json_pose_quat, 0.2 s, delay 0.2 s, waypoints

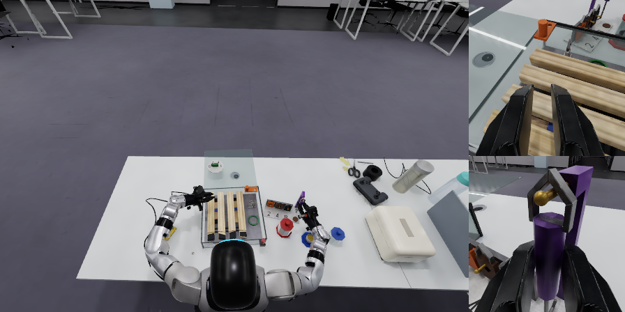R 360 -337 115, 96 26 -10, 26 -97 -1, 17. L 383 87 162, 37 -85 -38, -91 -41 1, 13. Camera -108 13 1027, 65 -3 -76, -3 -100 2
{"right": {"position": [0.360, -0.337, 0.115], "rotation": [0.089, -0.737, -0.094, -0.663], "gripper": 0.017}, "left": {"position": [0.383, 0.087, 0.162], "rotation": [0.307, 0.699, -0.449, 0.464], "gripper": 0.013}}

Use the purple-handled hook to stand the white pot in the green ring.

{"right": {"position": [0.361, -0.338, 0.120], "rotation": [0.086, -0.735, -0.093, -0.667], "gripper": 0.000}, "left": {"position": [0.383, 0.087, 0.163], "rotation": [0.308, 0.700, -0.447, 0.464], "gripper": 0.012}}
